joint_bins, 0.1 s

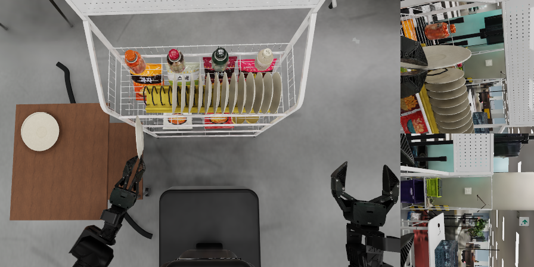R joints 85 -25 -43 -152 -48 -15 -10, 319 -410 365, 100 -10 -1, -10 -100 0, 94. L joints 56 46 -6 -117 17 -31 12, 323 234 151, 94 -34 -7, -35 -93 -9, 4. Camera 313 -10 1097, 10 3 -99, -1 -100 -4

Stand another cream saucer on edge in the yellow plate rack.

128 128 128 128 128 128 128 255 117 130 115 130 129 125 130 0
